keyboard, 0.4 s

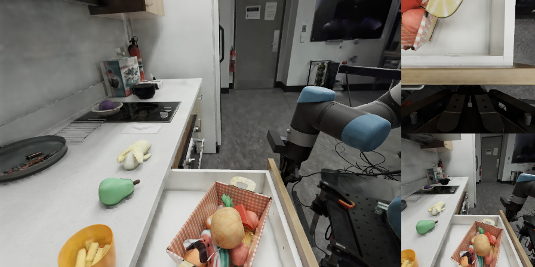R 243 437 484, -15 99 1, 9 0 100, 1. Camera 566, -2 46 89, 100 5 0

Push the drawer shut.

> a24 f2 w2 j3 x1
